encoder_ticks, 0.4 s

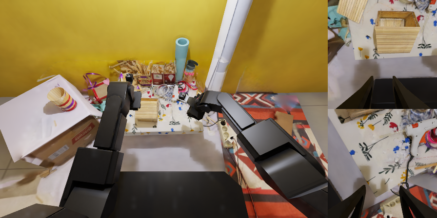R joints -24 11 28 -60 1 41 48, 571 -102 142, 26 23 -94, 88 -45 14, 53. L joints 13 -1 -7 87 2 5 -86, 543 173 235, 23 0 -97, -3 -100 0, 30. Torso joints 220. Base. Camera 217 28 777, 50 1 -87, 0 -100 -1
1772,2170,2372,1367,2056,2510,2594,53,2195,2033,1965,3035,2069,2107,1065,30,220,0,0,2048

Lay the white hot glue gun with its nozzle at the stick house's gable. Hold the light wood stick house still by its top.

1772,2170,2372,1367,2056,2510,2594,52,2195,2033,1966,3035,2069,2107,1065,29,220,20,2,2048
